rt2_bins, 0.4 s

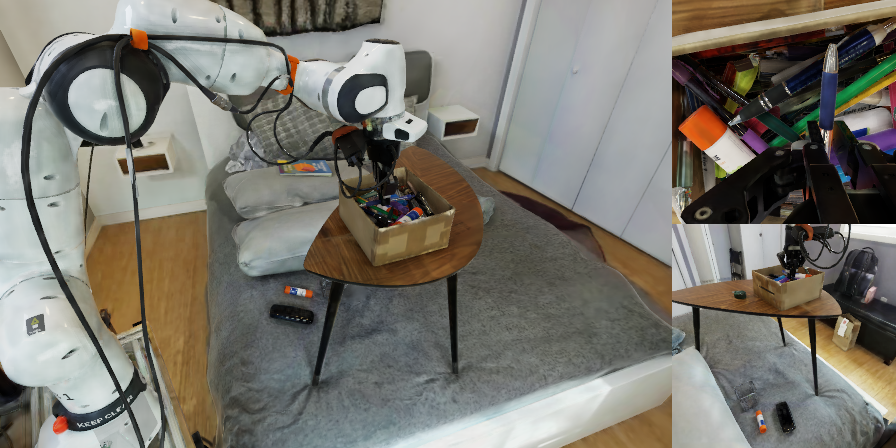R 657 -4 98, 8 -3 -100, 42 91 0, 10. Camera 138 -533 552, 47 66 -58, 81 -58 -1

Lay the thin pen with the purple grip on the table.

0 147 160 149 120 135 158 255
